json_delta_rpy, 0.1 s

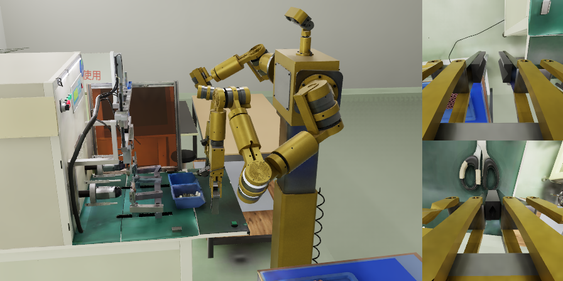R 314 -277 28, 12 -4 -99, 20 -98 6, 0. L 363 446 192, 3 -1 -100, -2 -100 1, 22. Camera 513 1776 917, -10 -93 -34, -99 10 0

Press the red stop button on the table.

{"right": {"position": {"x": 0.0, "y": 0.6, "z": 1.8}, "rotation": {"roll": 0.0, "pitch": -0.1, "yaw": 0.1}}, "left": {"position": {"x": 3.6, "y": -5.0, "z": 3.7}, "rotation": {"roll": 0.0, "pitch": -0.6, "yaw": -0.1}, "grip": 0.25}}
